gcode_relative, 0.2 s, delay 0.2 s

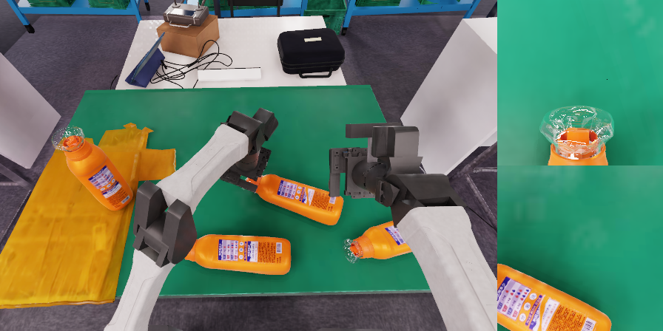R 337 -233 194, 70 6 -72, 7 -100 -1, 74. L 432 -33 73, 24 7 -97, 91 -35 20, 74. Camera 11 -16 727, 58 2 -81, 2 -100 -1

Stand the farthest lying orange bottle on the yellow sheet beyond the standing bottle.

T1 G91 G1 X0.4 Y0.0 Z0.0 A-0.2 B0.0 C0.0 S73.8
T2 G91 G1 X1.3 Y0.6 Z-12.5 A0.2 B0.4 C0.0 S74.0
